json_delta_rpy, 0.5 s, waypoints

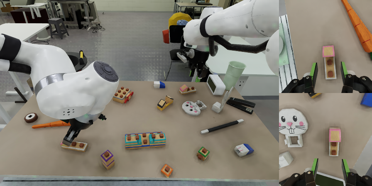R 649 -305 106, 0 0 -100, 96 29 0, 50. L 290 250 78, 10 50 -86, 98 -19 0, 50. Camera -64 7 562, 78 -1 -62, -1 -100 1

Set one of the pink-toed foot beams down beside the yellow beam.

{"right": {"position": {"x": 0.6, "y": 23.0, "z": -4.7}, "rotation": {"roll": 0.0, "pitch": 0.0, "yaw": -0.1}, "grip": 0.60}, "left": {"position": {"x": 1.8, "y": 11.1, "z": -19.3}, "rotation": {"roll": -0.5, "pitch": 0.4, "yaw": 0.8}}}
